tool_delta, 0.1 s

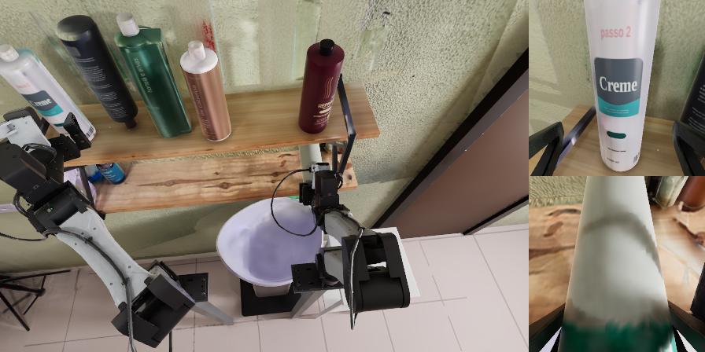R 154 845 458, -2 66 75, 100 0 4, 72. L -479 468 409, -36 2 93, 93 -1 36, 98. Camera 884, -2 86 51, 100 2 0

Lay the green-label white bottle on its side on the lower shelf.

R494499501500499500511 L500500500500500500499
